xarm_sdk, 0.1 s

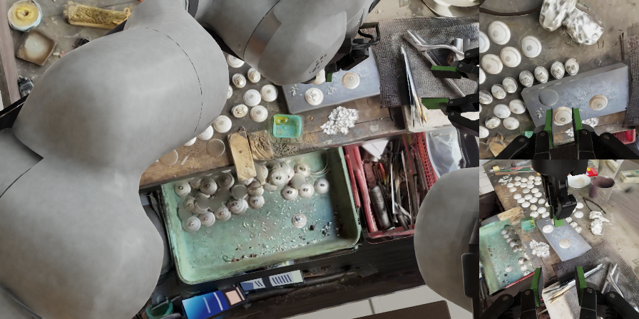R 450 -277 118, 32 77 -55, 93 -38 0, 44. L 509 -120 54, -2 -5 -100, -5 -100 5, 26. Camera 118 30 1101, 24 -2 -97, -8 -100 0
right.set_servo_cartesian([449.9, -276.6, 118.0, -179.8, -56.5, 67.6])
right.set_gripper_position(423)
left.set_servo_cartesian([509.4, -120.3, 54.4, 177.3, 1.1, -2.8])
left.set_gripper_position(252)

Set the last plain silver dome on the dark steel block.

right.set_servo_cartesian([449.9, -276.5, 118.0, -179.9, -56.5, 67.6])
right.set_gripper_position(427)
left.set_servo_cartesian([520.4, -122.4, 34.8, 180.1, 0.1, -2.2])
left.set_gripper_position(1)
